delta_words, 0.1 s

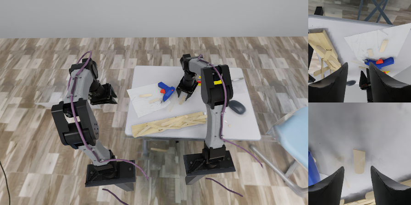R 148 840 554, 0 100 1, 86 1 -51, 43. L -217 713 457, 14 99 7, -14 -5 99, 34. Camera 863, -2 85 52, 100 3 0

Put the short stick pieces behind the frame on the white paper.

R down 3 near 1 tipaway 0 open 1 L near 1 tipaway 0 open 1
